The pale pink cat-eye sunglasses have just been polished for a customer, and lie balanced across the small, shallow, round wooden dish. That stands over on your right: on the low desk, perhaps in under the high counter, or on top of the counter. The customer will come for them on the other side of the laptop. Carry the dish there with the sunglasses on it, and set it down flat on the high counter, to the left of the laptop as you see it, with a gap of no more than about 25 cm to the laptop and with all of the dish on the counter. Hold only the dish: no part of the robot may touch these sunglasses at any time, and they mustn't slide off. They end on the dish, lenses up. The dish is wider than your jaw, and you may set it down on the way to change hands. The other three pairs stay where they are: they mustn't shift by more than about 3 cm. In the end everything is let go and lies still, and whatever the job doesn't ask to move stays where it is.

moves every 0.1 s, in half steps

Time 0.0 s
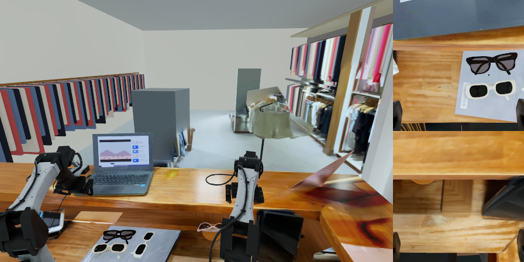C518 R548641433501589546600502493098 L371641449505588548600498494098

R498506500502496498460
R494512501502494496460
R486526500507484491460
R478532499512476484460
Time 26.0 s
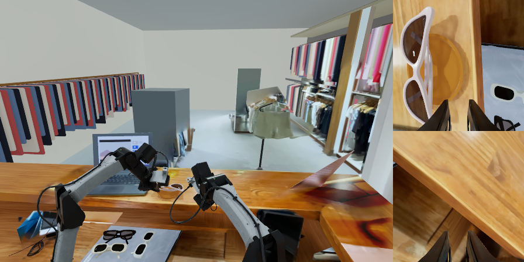C518 R513641438505570572577451542016 L458640457540583538489546412017

R498468500511498505500 L500510498
R496476502506498503500 L496510498
R494482503 L496510498
R496486502 L496510498
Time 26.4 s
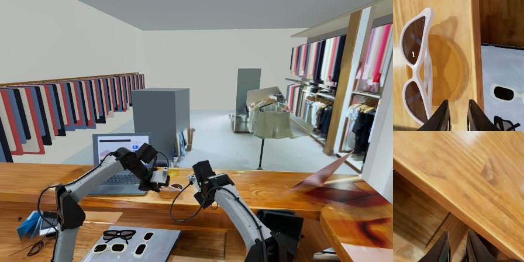C518 R513638438504567574577451540016 L458640456540583538489546412017

R496494500 L496510498
L498510500
L498508500
L500506500
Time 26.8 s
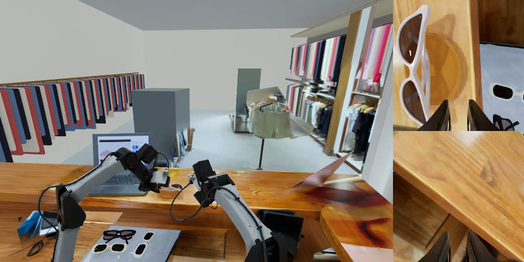C518 R513637438504567574577451540016 L458641456539584538488545412017

hold
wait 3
L500508502
L502514504
L507530507
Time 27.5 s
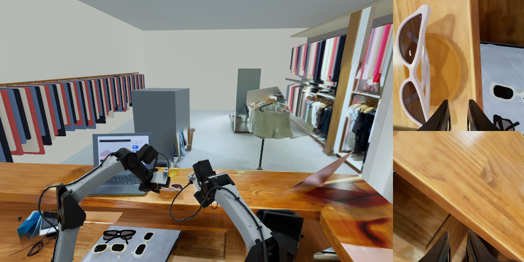C518 R513637438504567574577451540016 L458642457539584538488545412017

L507542509
L505540506
L502530504
L502520504
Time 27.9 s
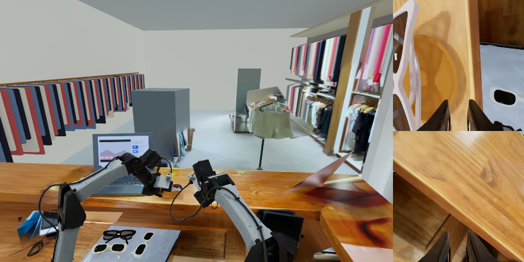C518 R513637438504567574577451540016 L460649459538585537488544411017

L500516504
L500514504
L500516504
L498514502
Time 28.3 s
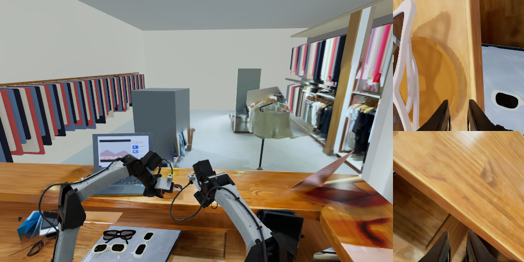C518 R513637438504567574577451540016 L461651460538584538488545411017

L498516502
L501516506
L498514504
L498512502
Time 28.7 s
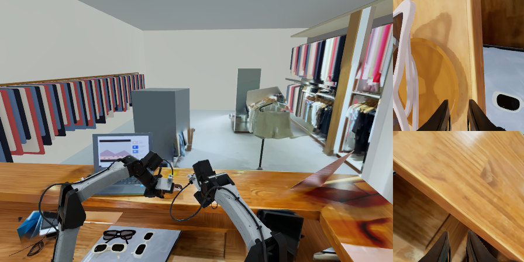C518 R513637438504567574577451540016 L462651460539584538488545412017

L496512500
L496512500
L496512500
L496512502
L496506500
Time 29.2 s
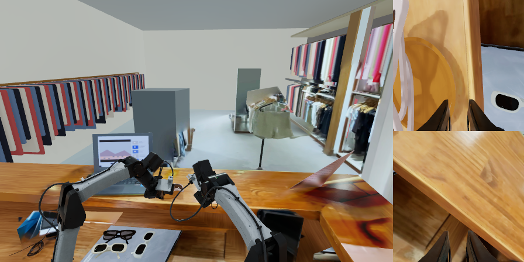C518 R513637438504567574577451540016 L462653460538585537488545411017

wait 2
L498496500
L500494500
L500496498
L500496498
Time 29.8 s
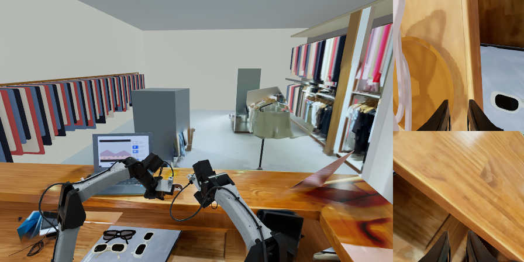C518 R513637438504567574577451540016 L462654460538585537488544411017

L500496498
L500494498
L500494498
L502498502
L505502506
L507508509
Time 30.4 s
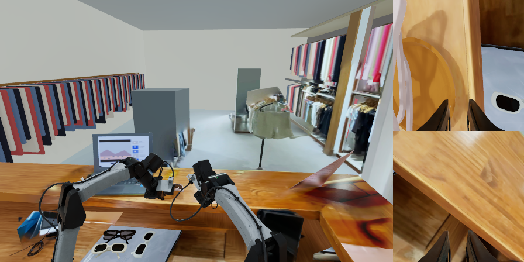C518 R513637438504567574577451540016 L462653461538584538488545412017

L507512509
L507520511
L505524511
L506530513
